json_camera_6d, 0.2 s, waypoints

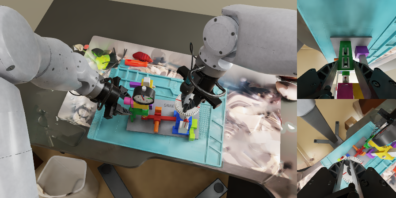R 106 21 664, -27 63 73, -61 -70 38, 12. L -52 31 780, 63 44 64, 13 -87 47, 36. Camera 790, 0 -48 -88
{"right": {"position": [0.106, 0.021, 0.664], "rotation": [-0.748, 0.337, -0.572, -0.606, -0.699, 0.380], "gripper": 0.012}, "left": {"position": [-0.052, 0.031, 0.780], "rotation": [-0.764, 0.216, 0.608, 0.130, -0.871, 0.474], "gripper": 0.036}}

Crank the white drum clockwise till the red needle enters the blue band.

{"right": {"position": [0.099, 0.017, 0.664], "rotation": [-0.746, 0.336, -0.574, -0.604, -0.705, 0.373], "gripper": 0.000}, "left": {"position": [-0.052, 0.031, 0.780], "rotation": [-0.764, 0.217, 0.608, 0.130, -0.871, 0.474], "gripper": 0.000}}
